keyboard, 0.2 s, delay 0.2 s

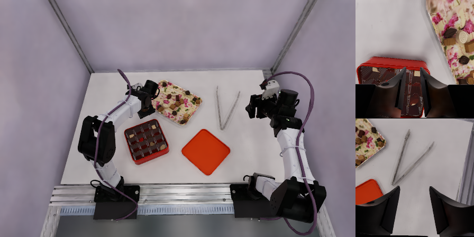R 327 746 491, -23 51 83, 96 0 27, 61. L -179 861 526, -24 87 43, 87 -1 49, 29. Camera 966, -2 87 50, 100 2 0

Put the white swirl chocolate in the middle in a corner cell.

R> x1 L> d29 f18 w30 i2 q3 j2 x1
